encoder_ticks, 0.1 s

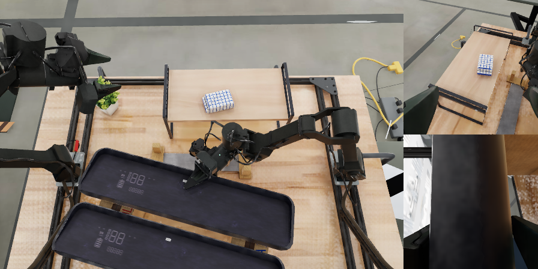R joints -3 117 59 54 -49 87, -90 51 171, -69 72 -5, 3 -4 -100, 53. L joints 32 60 93 -64 8 4, 121 228 415, 35 -79 -50, -92 -40 0, 80. Camera -305 13 1015, 41 0 -91, 0 -100 0
2013,3384,2717,2657,1496,3040,53,2413,2729,3103,1319,2134,2099,80

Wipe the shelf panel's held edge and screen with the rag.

2013,3385,2716,2661,1496,3041,44,2413,2729,3103,1319,2134,2099,81
